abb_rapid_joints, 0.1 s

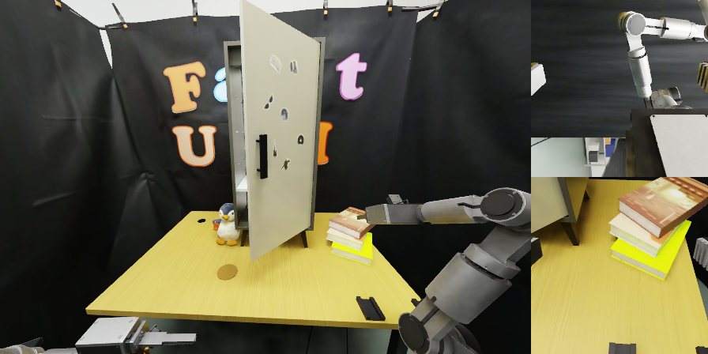R joints 165 -98 -74 -112 -15 124 -22, 615 -341 333, 87 -1 -50, -1 -100 0, 92. L joints -83 -65 93 -134 -105 69 -34, 359 147 175, 4 -100 -1, 0 -1 100, 92. Torso joints 474. Base. Head 0 13. Camera 123 -1 589, 97 1 -24, 0 -100 -1
T_ROB_R: MoveAbsJ [165.4,-97.9,-74.1,-112.5,-14.9,124.2,-21.8], vmax, fine, tool0;
T_ROB_R: g_MoveTo 92.0;
T_ROB_L: MoveAbsJ [-83.3,-65.2,93.4,-134.0,-104.6,69.1,-34.4], vmax, fine, tool0;
T_ROB_L: g_MoveTo 92.0;
Set_torso [473.9];
Set_base [0.0,0.0,0.0];
Set_head [0.0,13.4];

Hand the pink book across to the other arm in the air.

Set_base [7.5,-6.2,0.2];
